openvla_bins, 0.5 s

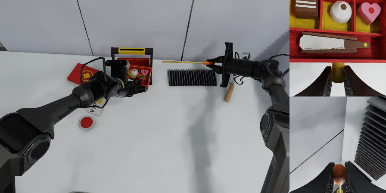R 256 -131 920, -62 -22 75, -3 96 26, 14. L -58 -26 864, 24 3 97, 97 3 -24, 15. Camera 827, 0 -50 -87

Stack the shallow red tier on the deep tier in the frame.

128 128 128 128 128 128 0 129 122 132 128 128 128 0
